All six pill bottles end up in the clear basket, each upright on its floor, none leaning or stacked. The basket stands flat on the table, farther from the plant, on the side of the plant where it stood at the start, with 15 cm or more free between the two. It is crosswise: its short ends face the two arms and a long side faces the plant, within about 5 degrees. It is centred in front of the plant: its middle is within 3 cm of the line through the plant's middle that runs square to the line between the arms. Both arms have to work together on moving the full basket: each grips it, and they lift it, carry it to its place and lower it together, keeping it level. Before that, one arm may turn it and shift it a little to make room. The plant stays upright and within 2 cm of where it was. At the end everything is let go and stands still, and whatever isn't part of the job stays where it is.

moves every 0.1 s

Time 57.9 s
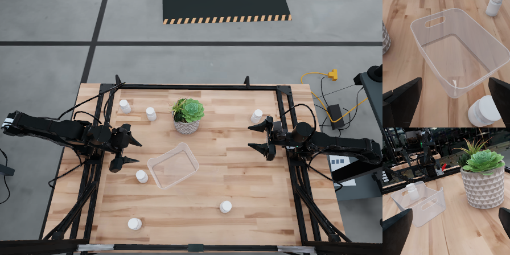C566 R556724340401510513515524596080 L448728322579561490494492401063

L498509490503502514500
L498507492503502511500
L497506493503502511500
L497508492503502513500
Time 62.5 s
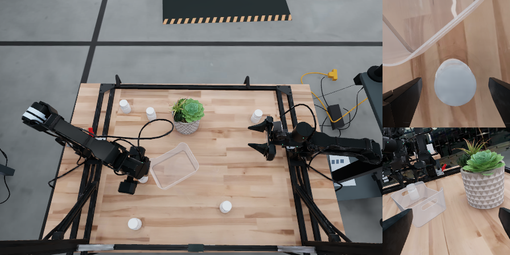C566 R556724340401510513515524596080 L446750306525597495484499401063

L500506500
L500505500
L501505501
L501503501
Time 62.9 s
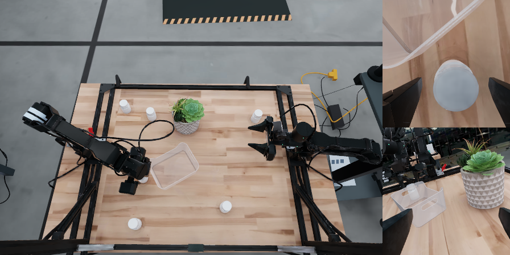C566 R556724340401510513515524596080 L447752306525597495484499401063

L500502500
hold
hold
hold
hold
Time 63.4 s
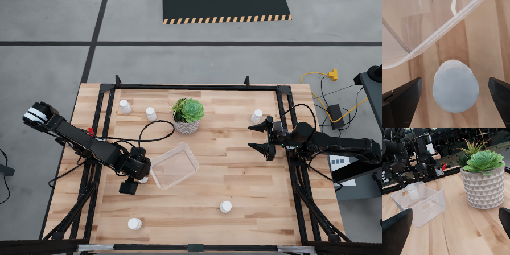C566 R556724340401510513515524596080 L447752306525597495484499401063

R500501500500500500482 L500500501500500499465
R500500500500500500482 L500500501500500499465
R500500500500500500489 L500500500500500500477
L500500500500500500491
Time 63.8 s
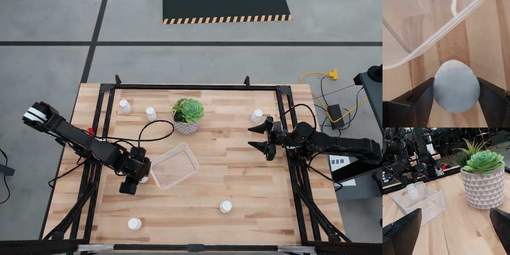C566 R556724340401510513515524596063 L447752306526596495484500401037

L500500500500500500491
L499501500500500500491
hold
R498501494501499499500 L500496500
R496503488501498497500 L500493500
R496503485501497496500 L500491500
R496502486501497497500 L500492500
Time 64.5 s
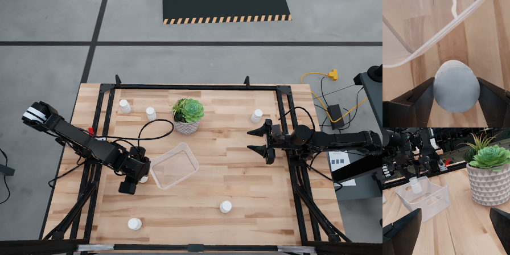C566 R555725336401513511513522597063 L447750306526597496484500401037

R496502487501497497500 L500492500
R496503487502497496500 L500491500
R496503486502497496500 L500491501
R496503486501497496500 L500491500
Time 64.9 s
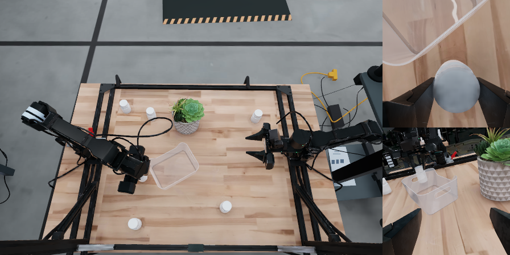C566 R553726330402519506509519598063 L447746306526597496485500401037

R495502486501497496500 L500491499
R495502486502497496500 L499491500
R496502486502497497500 L500491500
R497502490501498497500 L500493500
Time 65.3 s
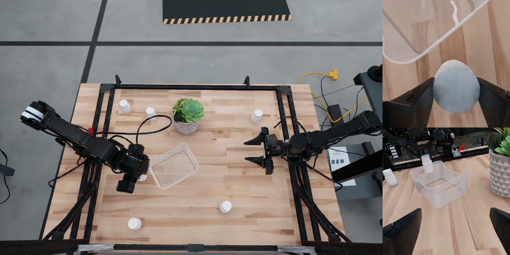C566 R552727324403524502506516598063 L447743306526596496485500401037

R497503490501498497500 L500492500500499500490
R496502487501496496500 L499490500
R496503485502496495500 L500488500500498500490
R495502486502497495500 L500489501
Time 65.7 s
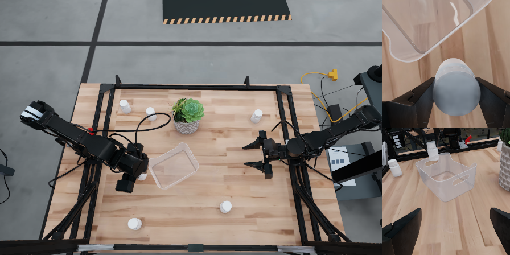C566 R550729319405531499503513599063 L447739306526597496486500401037

R495503486502496495500 L501488500499498500490
R496504487501496496500 L500489500
R496503486501496496500 L500489501500498500490
R496503486502496495500 L502489501500497500490
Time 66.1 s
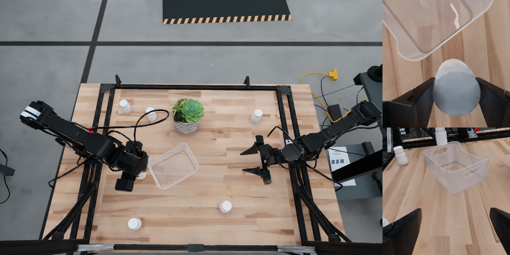C566 R548730313407537494498511599063 L447735307526597497488499401036

R496502486502496495500 L503489501500496500490
R496504486502497495500 L503489502500497500490
R496503485502496496500 L502489502500497500490
R496503487502497496500 L502490501
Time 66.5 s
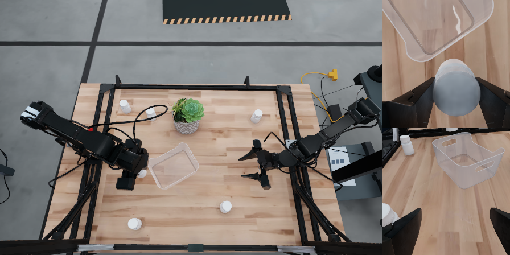C566 R547732308410543491494508599063 L448730307526597498493499400036

R496503488502497496500 L504492502500497500490
R496503486502496495500 L506493504500497500490
R495502486502496495500 L507493504500497500490
R496503486502496495500 L508492504500497500490
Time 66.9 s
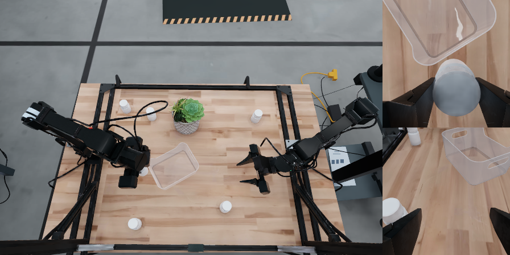C566 R545733303414549488490506599063 L450728308526597499497499400036

R496504486502496495500 L508492504500497500490
R497503487501496496500 L507494504500497500490
R496503487501497496500 L507497504500497500490
R496503487502497496500 L509499504
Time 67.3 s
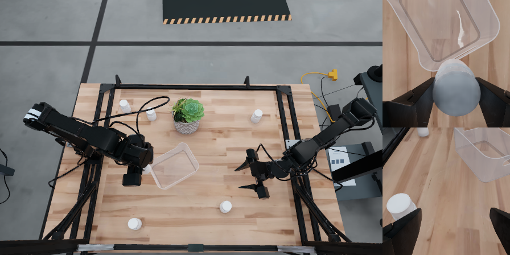C566 R544734297418555485485504599063 L453726310526597500501499400036

R496503486502496495500 L509500504500497500490
R496503485502496495500 L509500505
R496503485502496495500 L510500505500497500490
R496503485502496495500 L510501505500497500490
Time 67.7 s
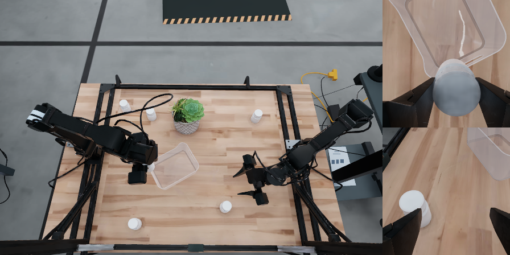C566 R542735292422561483481503598063 L457726312526597501505500400036

R496503486501496496500 L508501503500497500490
R496503486501496496500 L507501503
R497504487502497496500 L506501503500498500490
R497502488502498497500 L506501503
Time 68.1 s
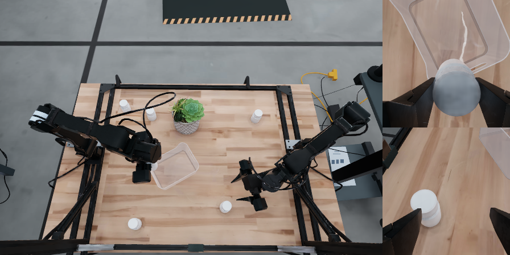C566 R541737286427565481476502597063 L460726313526597502508500400036

R497502489501497497500 L505501502
R497502491501498497500 L504501502500499499490
R497502491501498497500 L504500502
R498502492501498498500 L504501501
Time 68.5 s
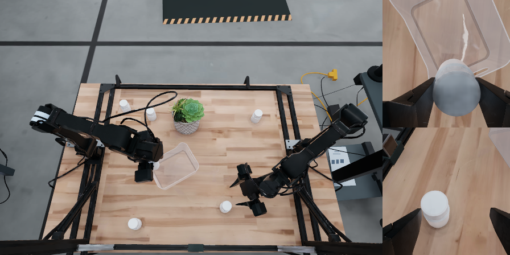C566 R539738282430568480473501596063 L462727314527596502509500400036

R498502493501498498500 L503501501500499501490
R499501493 L503501501
R498501494500499499500 L503500502
R498502495500499498500 L502501501
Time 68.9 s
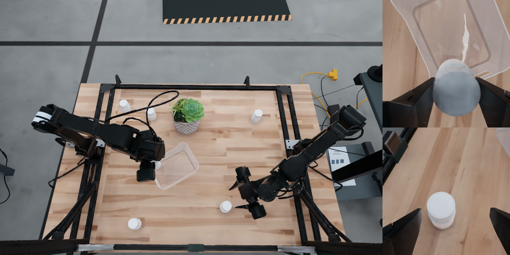C566 R539738280432570479472501596063 L463727315526597502510500401036

R498501495 L502501500499499499490
R499501495501498499500 L502501500
R499501496 L503500501
R500502495500499498500 L503499502
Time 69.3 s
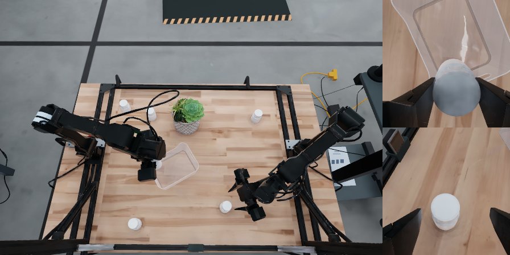C566 R538739278433571479470501595063 L464727315527596502511499401036

R499501495 L502500501500499501490
R499501495500499499500 L502501500
R499501496501499499500 L502501501
R498501495 L502501501
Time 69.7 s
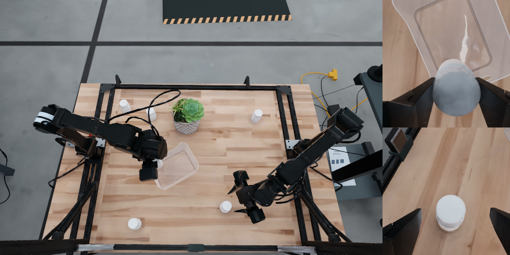C566 R538739276434572478469501595063 L464728316526597502512499401036

R499501495500499498500 L502500501
R499501496 L502500500
hold
hold
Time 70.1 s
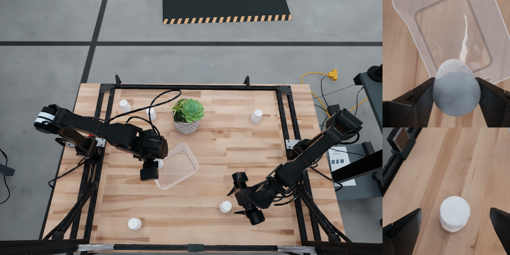C566 R537739275436574478469501595063 L465728316526597502512499401036

hold
hold
R499503500 L501506500
R498506500 L501512501
R497508500 L501515500
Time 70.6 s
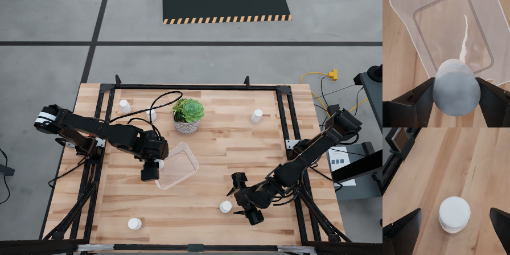C566 R537740275436573478469501595063 L465730316526597502512499401037

R497508500 L502515500
R497508499 L502515500
R497509499 L501515500
R497508500501499501500 L500514500
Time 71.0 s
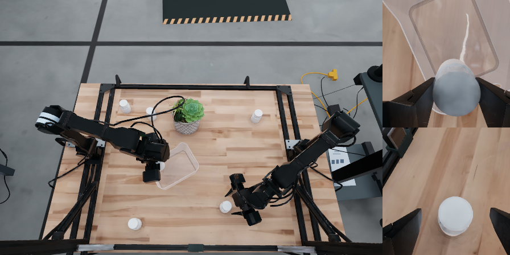C566 R535744275436573478469501595063 L466737316526597502512499401037

R497507500 L500514500
R498506499 L500514500
R498506500 L500512500
R498505500 L500511500
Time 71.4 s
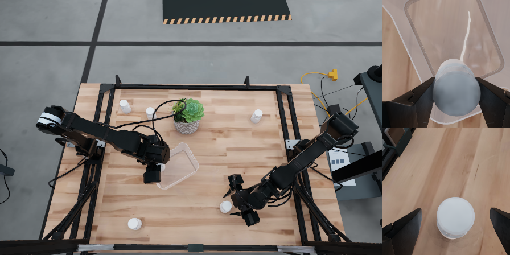C566 R535746275435573478468500595063 L466741316526597502511499401036

R499505500 L500510500
R499504500 L500509500
R499504500 L500508500
R499503500 L500505500
